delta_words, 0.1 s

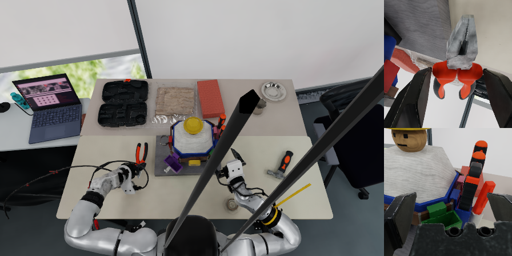R 115 761 319, -35 14 93, 93 -4 36, 76. L -220 874 318, 33 73 60, -93 35 10, 47. Camera 981, 0 87 49, 100 0 0

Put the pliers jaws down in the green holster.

R left 9 up 6 near 15 tipnear 4 ccw 10 tipright 2 close 1 L right 28 up 17 near 21 tipaway 5 cw 9 tipright 7 close 46
